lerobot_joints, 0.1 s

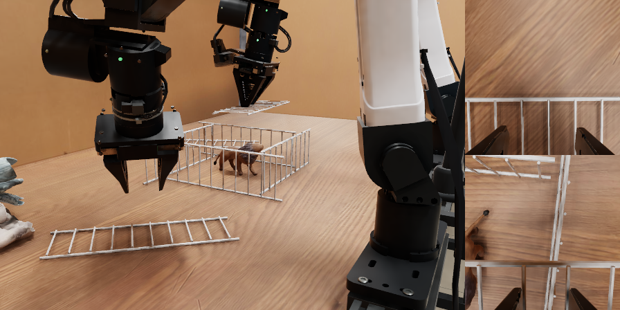R joints 24 108 89 -59 3 19, 373 -92 133, 21 4 -98, 8 -100 -2, 27. L joints 19 98 61 -45 19 65, 320 299 68, 23 -28 -93, -74 -67 2, 41. Camera -53 709 243, 49 -84 -24, -87 -50 0
{"right_j1.pos": 24.4, "right_j2.pos": 107.7, "right_j3.pos": 89.4, "right_j4.pos": -59.4, "right_j5.pos": 2.6, "right_j6.pos": 19.1, "right_grip.pos": 30, "left_j1.pos": 19.4, "left_j2.pos": 97.9, "left_j3.pos": 60.5, "left_j4.pos": -44.9, "left_j5.pos": 19.3, "left_j6.pos": 65.3, "left_grip.pos": 45}

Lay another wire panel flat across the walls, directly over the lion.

{"right_j1.pos": 28.8, "right_j2.pos": 109.4, "right_j3.pos": 93.5, "right_j4.pos": -60.3, "right_j5.pos": 5.6, "right_j6.pos": 26.0, "right_grip.pos": 16, "left_j1.pos": 20.6, "left_j2.pos": 98.6, "left_j3.pos": 59.9, "left_j4.pos": -42.8, "left_j5.pos": 18.1, "left_j6.pos": 65.7, "left_grip.pos": 46}
